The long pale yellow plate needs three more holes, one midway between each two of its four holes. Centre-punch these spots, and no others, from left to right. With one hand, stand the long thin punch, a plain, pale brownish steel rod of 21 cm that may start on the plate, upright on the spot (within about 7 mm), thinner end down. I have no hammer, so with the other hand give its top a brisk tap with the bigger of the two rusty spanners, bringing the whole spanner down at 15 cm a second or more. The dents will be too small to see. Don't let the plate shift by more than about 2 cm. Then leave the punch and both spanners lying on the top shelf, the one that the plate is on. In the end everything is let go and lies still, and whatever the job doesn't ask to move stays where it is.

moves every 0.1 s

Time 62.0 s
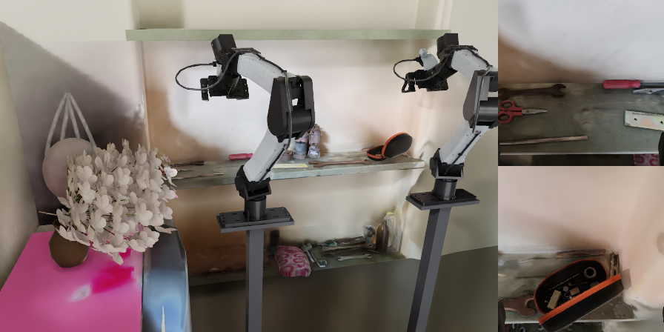C521 R651563602481555582597499523098 L478564559480555581597501523098

R490510501499493498495 L498510502496506502494
R480520501498486497495 L496519503492512505494
R471529502497479495492 L496527505488518507490
R466530503497475495495 L497532506486522507493
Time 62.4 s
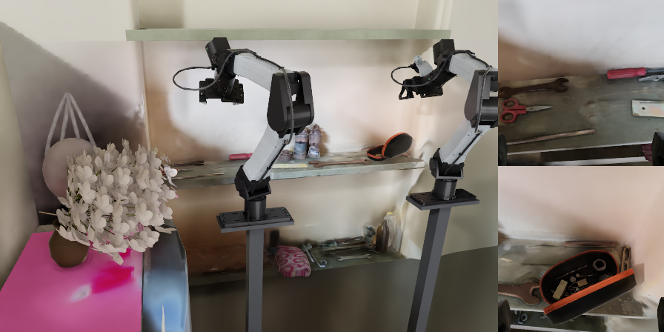C521 R646571602474559576594498533090 L475569561484561578599507515088

R464527504499474495492 L499532505486524508490
R464525504500473495494 L500529504487525508494
R463525503500473495492 L501525503488526509490
R463525503500473495495 L501523504489526509493
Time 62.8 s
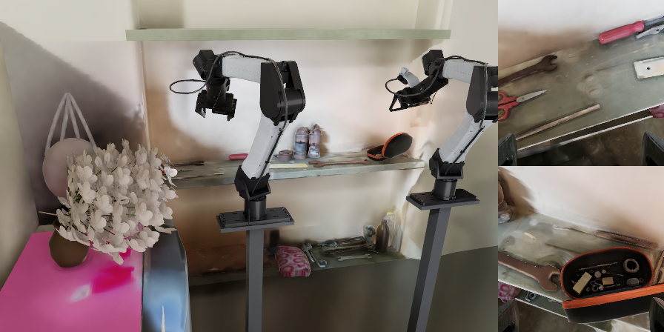C521 R636581603460565565583495555080 L473581562496573568599513492076

R463526502500473495492 L500521504489526509490
R464526502500473496494 L499520504489525509493
R465526502500473496492 L498520504489525508490
R464527501500473496495 L497522503489525508494
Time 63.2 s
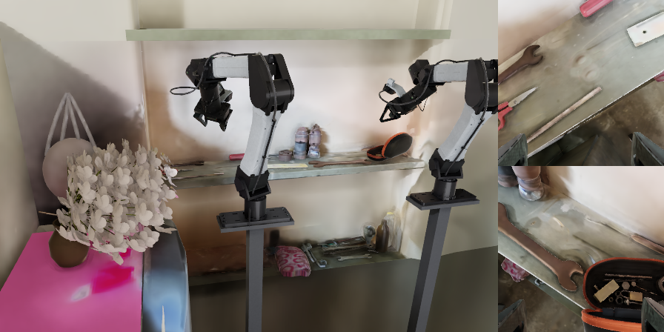C521 R626591603450570551567494574070 L471590564505582557593518467063

R464527500499472496492 L496523502488524508490
R464528499499472497494 L496524501487524509493
R465527500499473497492 L496524502487524509490
R464525500500473497495 L495525501487523509493
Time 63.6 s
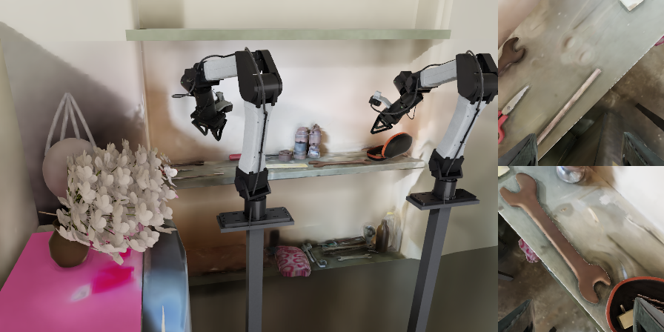C521 R618601603444575535548495588062 L469598566509588546583519448052

R464522501500472498492 L496525501486524509490
R464520503500472498494 L495525500486523509494
R467519504500472499492 L495524501485523508490
R470520502499472498494 L496524500485523508493
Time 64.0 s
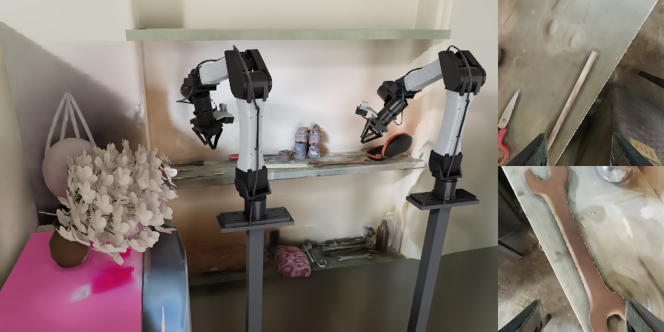C521 R607612605441579516521496598050 L466607568509595530566517427038

R474524503498473498500 L496523500485523508491
R477527503497475498500 L497522499484522508494
R484519498496482500500 L498514497488516505500
R490518498496483500500 L498516499489514504500
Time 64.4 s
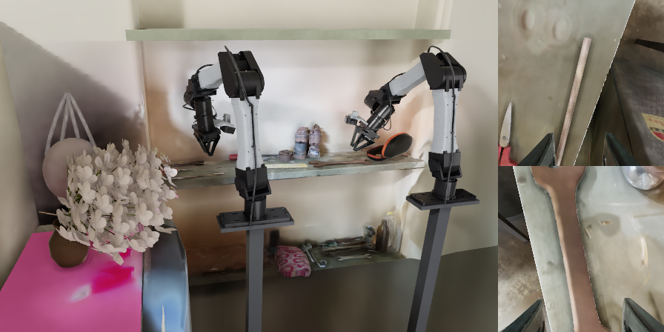C521 R602621609443582503500497600048 L465614570506598517549512414031

R492516499496483500500 L498519500490512503500
R492517502495483500500 L498521502490512503500
R494514497494487500500 L500517501492509501500
R497507491494491501500 L499512502493508502500
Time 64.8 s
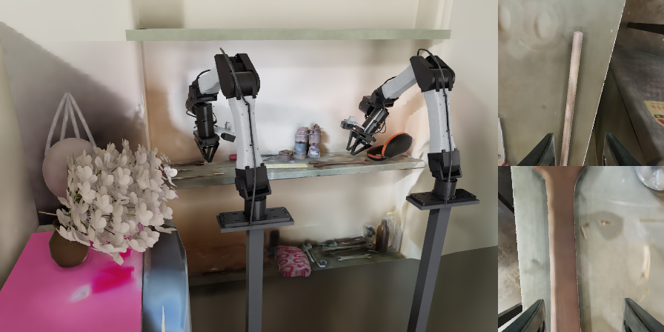C521 R600626612445583496488497599048 L464620571504600509541506409031

R498500489495494501500 L499509503494508502500
R497498490495496502500 L500509504494508502500
R497498491495497502500 L501510502494507501500
R497499491494498502500 L501509501494506500500
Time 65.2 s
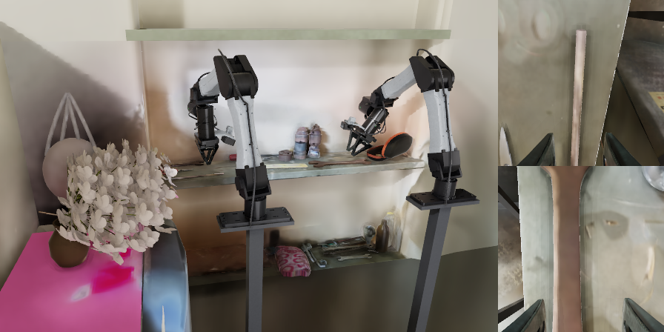C521 R600627611445583494485497599048 L463623573501600504534504406031

R497499491494498502500 L500508501494506500500
R498500492495499502500 L501508502494506500500
R499501493496499501500 L502508500494505500500
R499501496 L503505498495504499500
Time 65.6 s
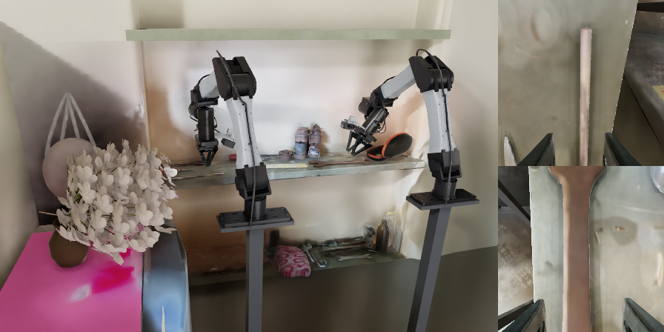C521 R600626609444582490483500599048 L462626574499600501530502404031

R500501498 L503503497496502499500
L502501497497502499500
L503501497497501498500
L503501497497501498500
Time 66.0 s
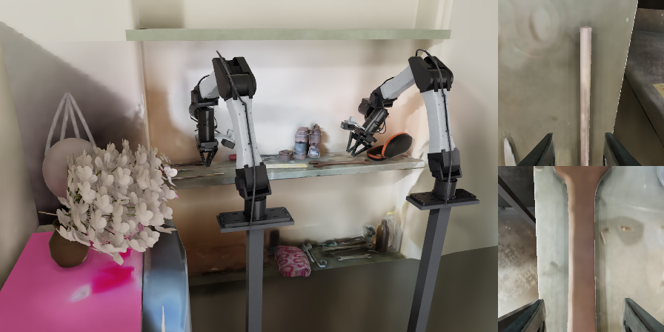C521 R600627609444582489483502599048 L462626575499600501529502404031

L504501496497501498500
L504501496497501498500
L504501495497501498500
L503501496
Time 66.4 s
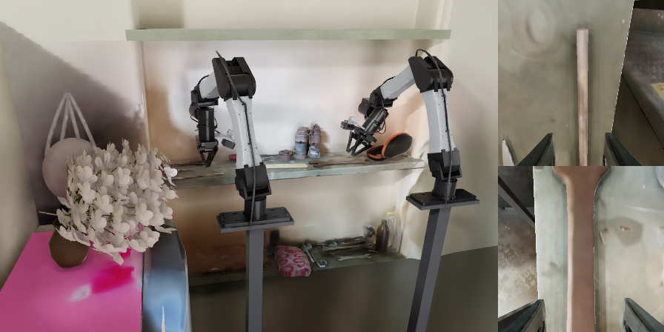C521 R600627609444582489483502599048 L463626574500600499528500404031

L502501497
hold
hold
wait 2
R500511499 L500512501
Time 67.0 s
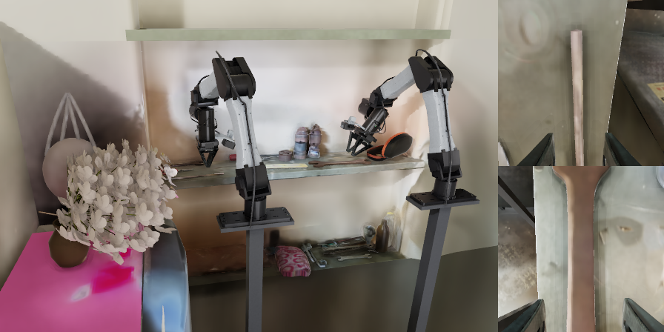C521 R600627609444582489483502599048 L463626574500600498528499404031

R501523497501501500500 L500523501
R501529496 L500529501
R501532495 L501530500
R500526499 L500523502
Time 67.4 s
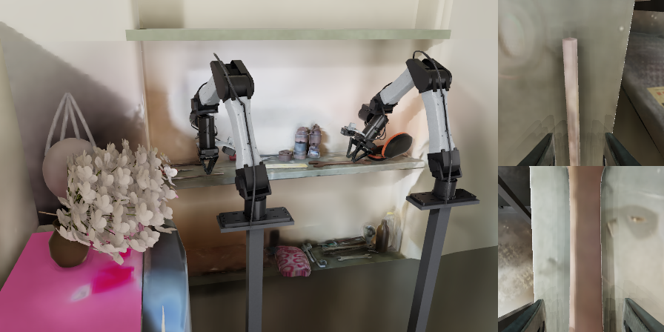C521 R600633608444582490483501599048 L463634573501600497528496404031

R499522501 L499518504
R500520499 L499517503
R500520498 L500518502
R501516496 L501514501
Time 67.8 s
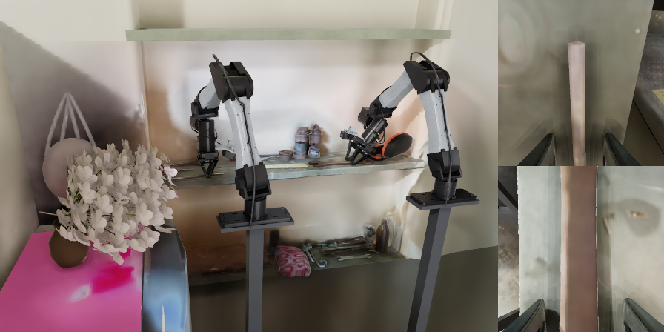C521 R599636609443581491483499599048 L463636574500600498528498404031

R502515495 L501514500
R503515494498501498460 L501514499501499500470
R503515494498501497460 L501514499500499500470
R504515495499501497472 L502514496499499499489
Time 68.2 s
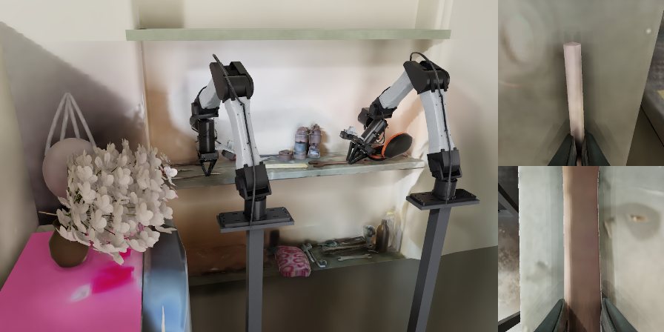C521 R599636609441580491484500599023 L463636575500600500528500404007

R504515496499501496478 L502513496499499499494
R504515496499501496478 L502513496499499499494
R505515496499501496478 L502513496499499499494
R502502495499500498490 L502502496
R500490495499500499490 L502491496
R495473493498500501490 L502479496
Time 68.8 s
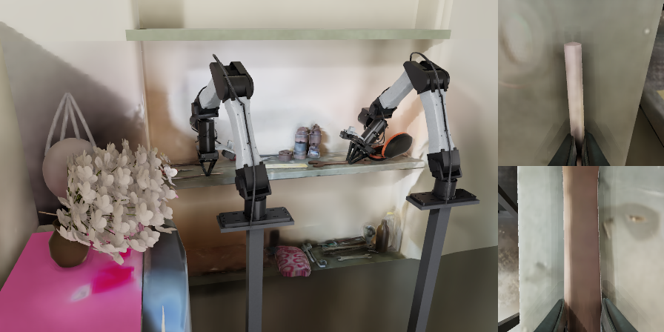C521 R599636609441580491484500599023 L463636574500600499528499404007

R489457493499500504490 L502468497
R489458494499500504490 L500470500
R489461497501501505490 L500477500
R491466502503501506490 L501484498
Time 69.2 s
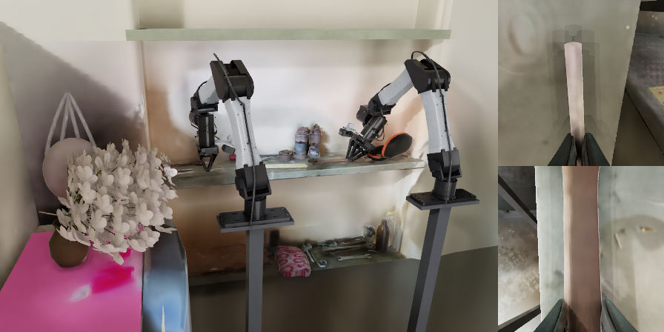C521 R598633606443581487484505599023 L463632574501600496527496404007

R492471503503501506490 L501487499
R492472503504500506490 L499487501503499501494
R492472504504500506490 L499488502503499501494
R492474505504500506490 L499492502
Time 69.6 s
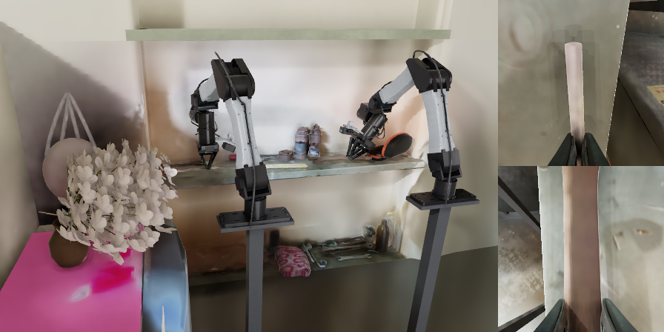C521 R598629607442581488485503599023 L463629573501600498528497404007

R492480504503500506490 L500496502
R494489500501499505490
R496498497499499503490
R498501498
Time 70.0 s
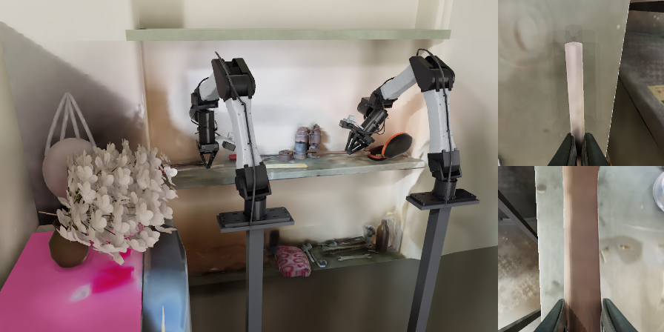C521 R596625608439579490485500599023 L463628574501600498528498404007

R499502498
R499502499
R500503499
R500503500
R500503500
R500503500
R501503500
R501503499
R501503499
R501503499
R501503499
R501502499
R501503499
R501502499
R495494496501503500490 L507491508505497496494
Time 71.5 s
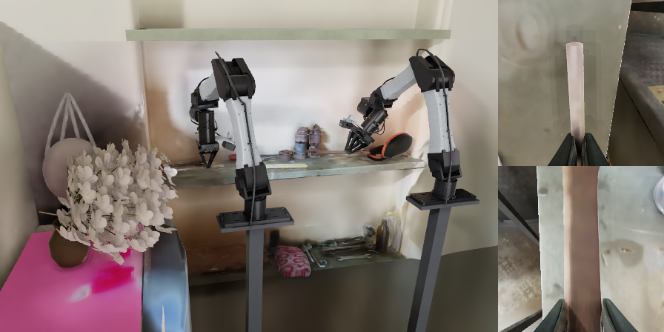C521 R596625607439578490484501599023 L463628574501600499528498404007

R489486493501505500490 L516482516511494492494
R483477491502507501490 L522473522516490488494
R480465495506509501490 L526467525519489486494
R482460499508511502490 L526466527520488484494
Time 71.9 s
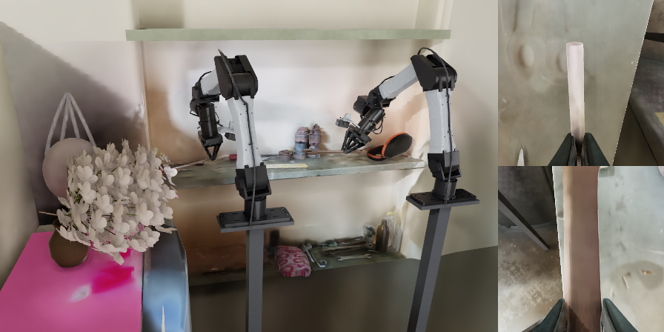C521 R590621602438577489487503599023 L469621579510599513537508408007

R484462502508512501490 L526467527520488483494
R486467502508513499490 L525469526520488483494
R487470503507514498490 L524469524520488483494
R486469504509514499490 L523470521520488482494
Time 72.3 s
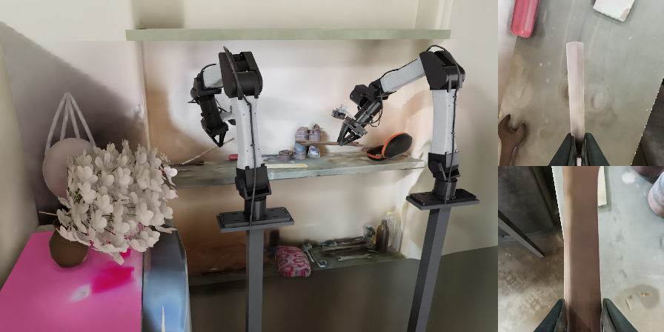C521 R585613598437577495494501600023 L475610585521592534550520416007

R486466506510515500490 L523472519520488482494
R484463509512514501490 L521473518520488481494
R483461510513514502490 L520472518521488482494
R481459512515513503490 L518471517522488482494
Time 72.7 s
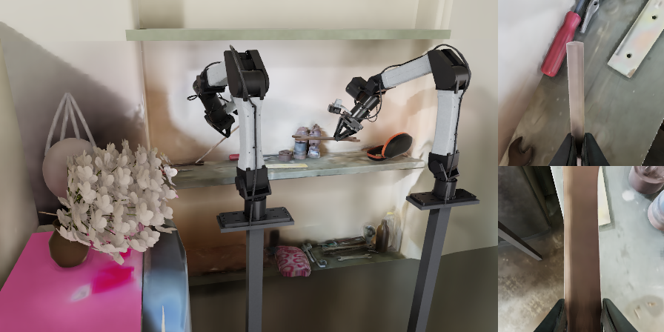C521 R580607594438578500500500600023 L480603588528582550562524425007

R480454515516514505490 L516471517523488482494
R477449517518514506490 L514470516523488483494
R475444520519514508490 L513470516524488483494
R473441521519514509490 L511470515524488483494
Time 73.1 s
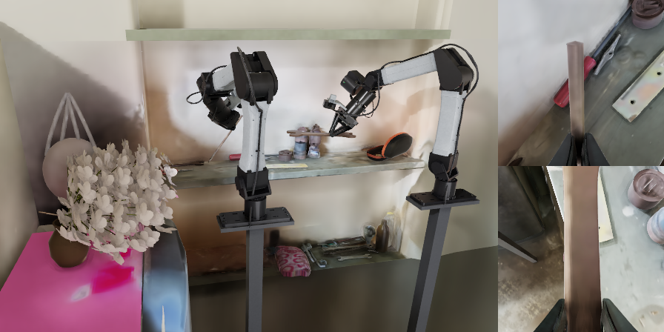C521 R574601590439579507506496600023 L486596589532564570577525442007

R473440521519515509490 L510469514525489484494
R473441521519515510490 L509468512526489484494
R473441520519516510490 L509468511526489485494
R473442520519516510490 L510467509527489485494
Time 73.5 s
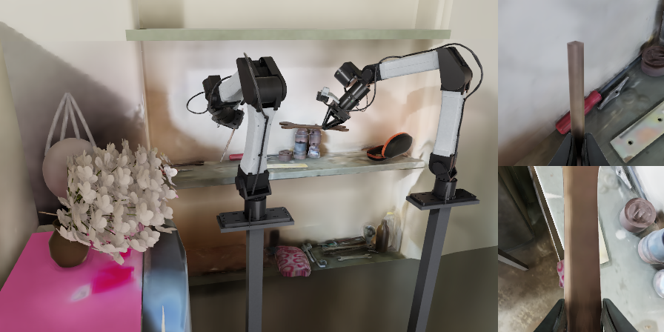C521 R566594588439578515511490599023 L489591589530545584588520458007

R473441521519516511490 L509466508527488486494
R473443522518517511490 L508467505528487486494
R474447522517517510490 L505467503528486487494
R473450523516518510490 L503467501528485487494
